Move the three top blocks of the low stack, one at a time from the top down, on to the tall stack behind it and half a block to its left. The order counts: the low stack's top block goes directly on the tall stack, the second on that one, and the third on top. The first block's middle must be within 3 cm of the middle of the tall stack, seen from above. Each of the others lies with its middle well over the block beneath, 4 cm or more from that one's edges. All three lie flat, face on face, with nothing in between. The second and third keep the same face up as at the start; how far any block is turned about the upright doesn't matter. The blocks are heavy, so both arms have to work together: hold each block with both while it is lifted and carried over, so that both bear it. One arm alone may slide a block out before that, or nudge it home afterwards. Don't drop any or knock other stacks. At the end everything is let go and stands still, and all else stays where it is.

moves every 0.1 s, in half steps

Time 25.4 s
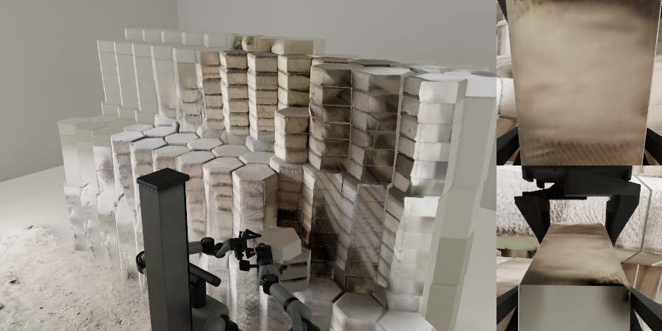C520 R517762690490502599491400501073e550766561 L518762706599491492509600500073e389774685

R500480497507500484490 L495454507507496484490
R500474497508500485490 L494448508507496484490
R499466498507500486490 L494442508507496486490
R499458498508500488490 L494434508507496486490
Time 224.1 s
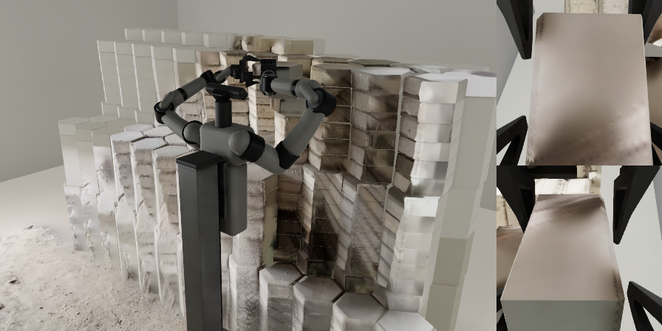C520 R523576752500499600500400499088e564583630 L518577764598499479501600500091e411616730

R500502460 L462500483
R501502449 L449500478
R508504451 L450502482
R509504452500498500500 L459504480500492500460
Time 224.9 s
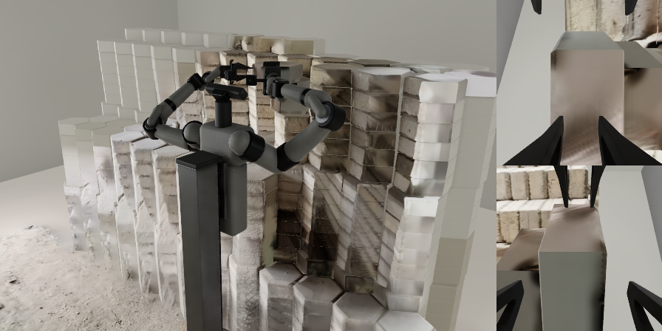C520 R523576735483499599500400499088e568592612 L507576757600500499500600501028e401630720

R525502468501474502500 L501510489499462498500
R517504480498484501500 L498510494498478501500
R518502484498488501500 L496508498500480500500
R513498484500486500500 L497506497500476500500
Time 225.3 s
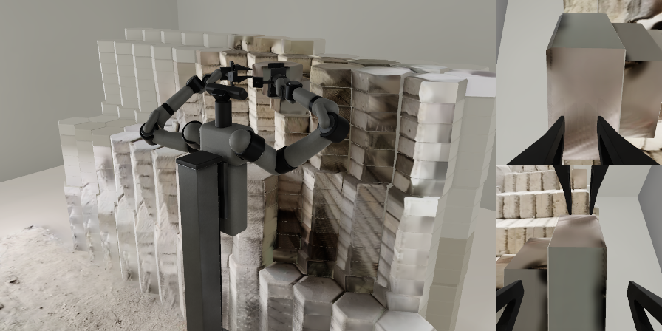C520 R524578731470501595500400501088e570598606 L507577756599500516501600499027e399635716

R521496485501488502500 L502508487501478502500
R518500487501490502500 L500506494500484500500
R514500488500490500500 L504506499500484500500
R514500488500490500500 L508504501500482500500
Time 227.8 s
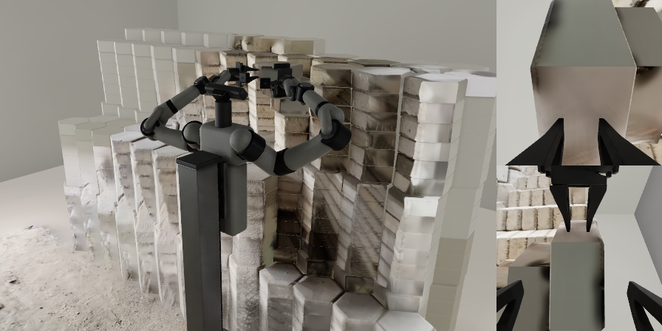C520 R527578728459500591501400500088e572604603 L514577756594500533500600500027e400630718

L509492508
L512494508
L515498511
L515500511
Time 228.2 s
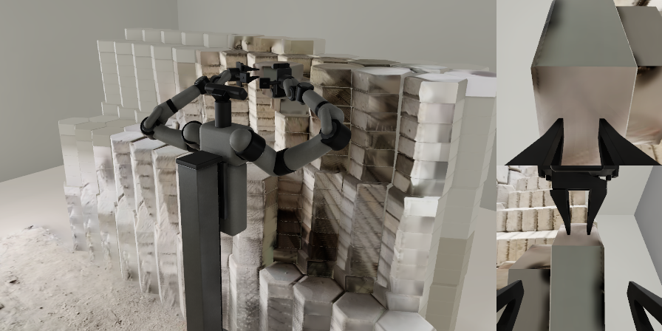C520 R527578728458500591501400500088e572604604 L515577757594499533500600500028e400629718

L516502510
L524506513e510478512
L523506512
L525508511e509482511
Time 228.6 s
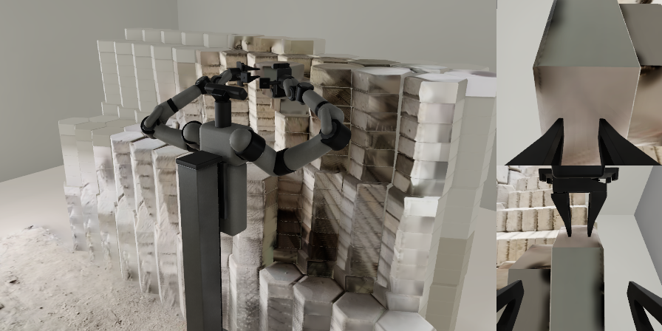C520 R527578728458500591501400500088e572604604 L516577757594498534502600501028e400628719

L529512510e510478512
L531512508
L524514503
L524516503
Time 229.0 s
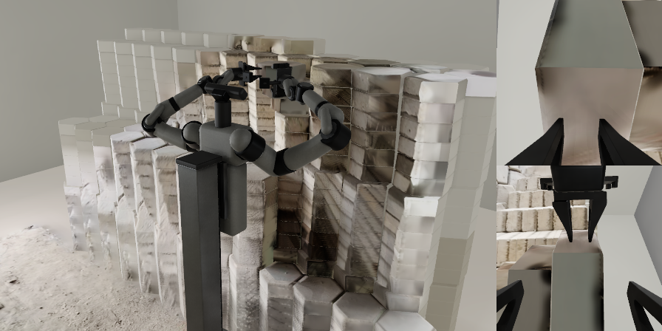C520 R527577728458500591501400500088e572604604 L518576759594497535503600501028e401627720

L525516505
L533524508497502505500e513480512
L528520505497502505500
L542532509495504510500e514476517 B501500495
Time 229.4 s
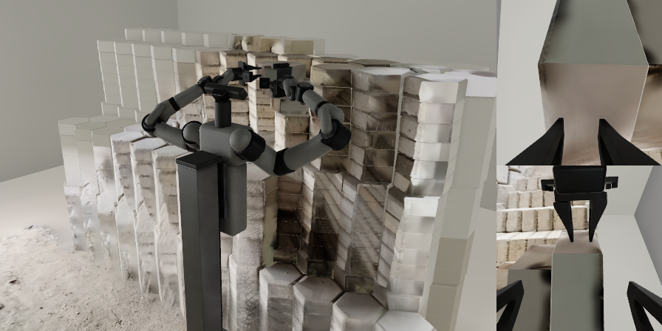C520 R527577728458500591501400500088e572604604 L517576759593495535504600502027e401627720

L530520501498502507500
L537528503496504511500e512482511
L527518498498504510500
L500500500500500500500
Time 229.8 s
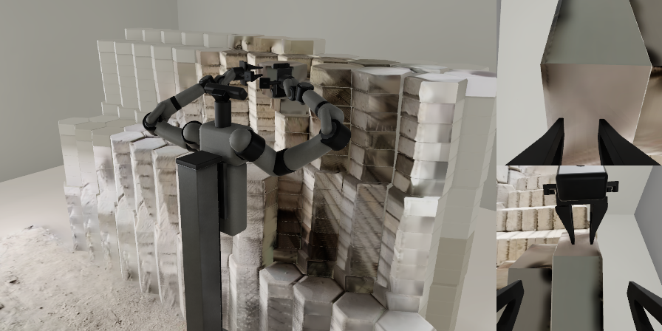C520 R527577728458500591501400500089e572604604 L519576760593496536504600501027e402626721

L500500500500500500500
L500504497
L500502497
L497502497
L496502495
L498502494
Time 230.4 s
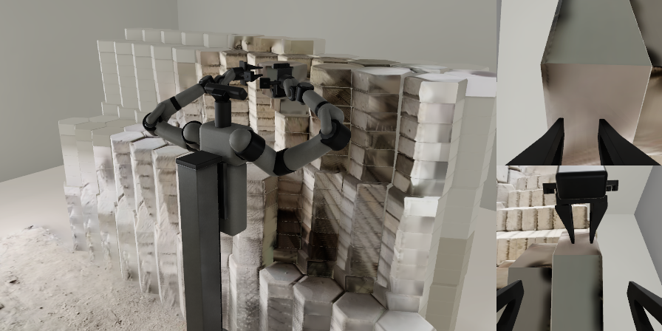C520 R527577728459500591501400500089e572604603 L519576760593495536504600501027e402626721

L499502496
L502502496
L502502496
L500502494
L499502496
L502502496
L502502496
L500502497
L478502487
L458500478
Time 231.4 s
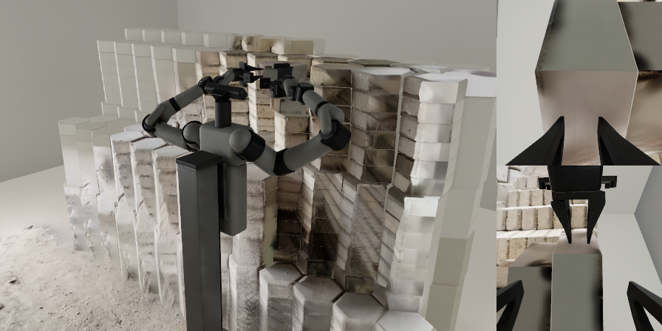C520 R527577727459500591501400500089e571604603 L517577757594497535502600502027e401628719

L436492487500504497540
L429494497497510497540
L424494507496516498540
L424488515496516498529
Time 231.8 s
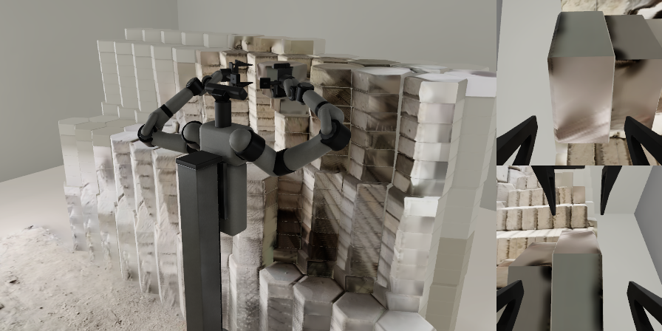C520 R527577727459500591501400500089e571604603 L505577754597499525500600503080e397637713

L439490518497512497516
L454496513497512497505
L459496511496512498500
L461492515496508498500
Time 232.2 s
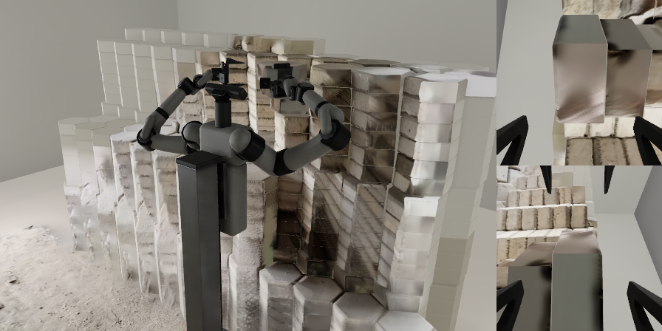C520 R527577727459500591501400500089e571604603 L497578755599500515500600501090e396640711

L466492513497506497500
L474492509497506497500
L477492510497504497500
L478490508500504497500
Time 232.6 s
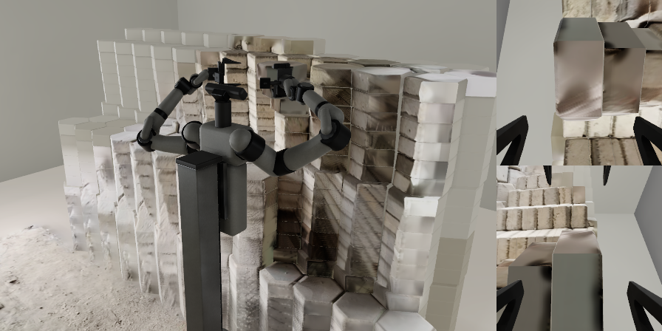C520 R527577727459500591501400500089e571604603 L494578756599501511499600501090e396640711

L477492510500504497500
L477492510497504497500
L478490508
L482490507
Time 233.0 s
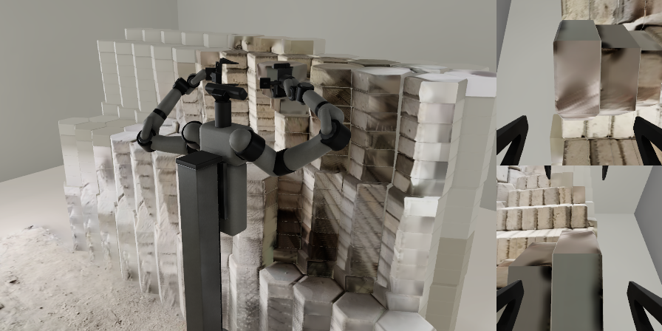C520 R527577727459500591501400500089e571604603 L491578756600501508499600501090e396641711

L488490508
L490490506
L491492508
L491492508
L491490508
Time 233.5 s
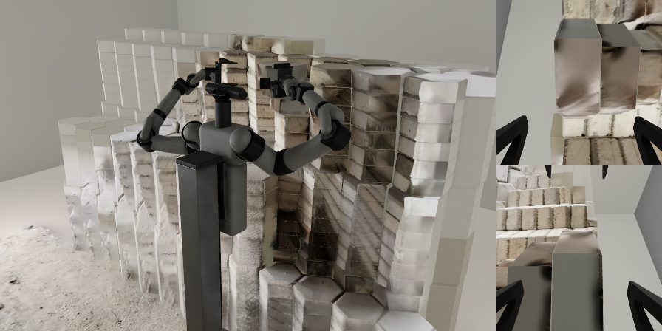C520 R527577727459500591501400500089e571604603 L491578757600501508499600500090e396641711

L493492504
L496494501
L498496501
hold
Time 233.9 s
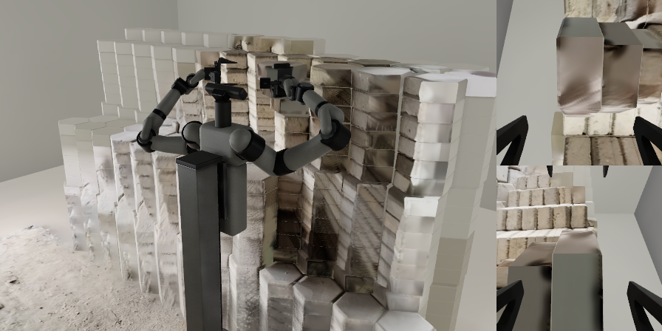C520 R527577727459500591501400500089e571604603 L490578757600500508500600500090e396641711

hold
hold
hold
hold
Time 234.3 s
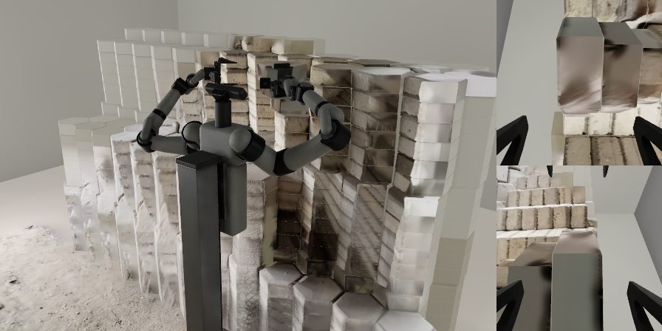C520 R527577727459500591501400500089e571604603 L490578757600500509500600500090e396641711

hold
hold
hold
hold
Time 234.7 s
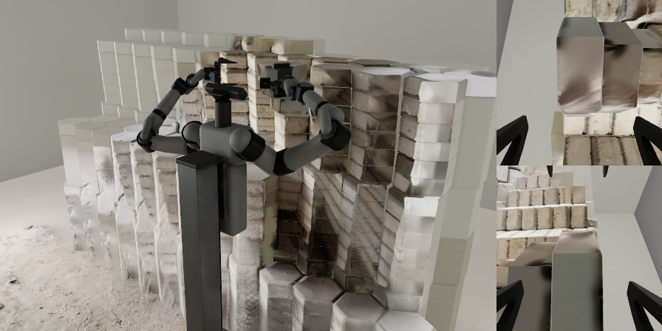C520 R527577727459500591501400500089e571604603 L490578757600500509500600500090e396641711

hold
hold
hold
hold
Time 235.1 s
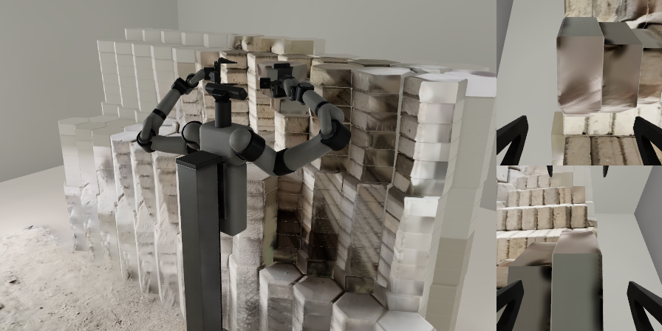C520 R527577727459500591501400500089e571604603 L490578757600500509500600500090e396641711

done
